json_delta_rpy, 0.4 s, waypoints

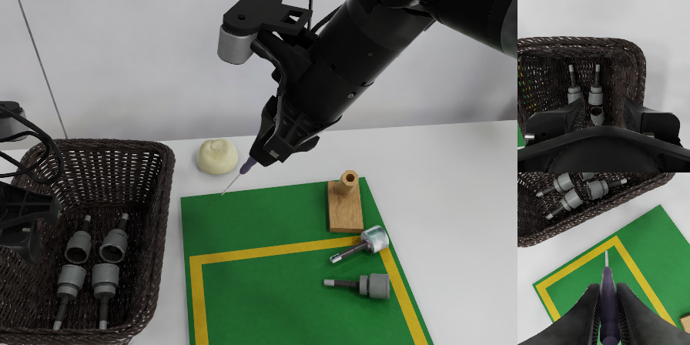R 375 -68 244, 19 46 -86, 86 -50 -8, 10. L 351 196 160, 11 -2 -99, 13 99 -1, 44. Camera 5 -9 583, 70 -10 -71, -14 -99 0

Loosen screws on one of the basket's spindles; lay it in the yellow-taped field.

{"right": {"position": {"x": 28.6, "y": 6.4, "z": 10.1}, "rotation": {"roll": 2.3, "pitch": -6.7, "yaw": -3.0}, "grip": 0.00}, "left": {"position": {"x": 2.1, "y": 0.3, "z": 3.7}, "rotation": {"roll": -0.1, "pitch": -1.1, "yaw": 0.0}}}
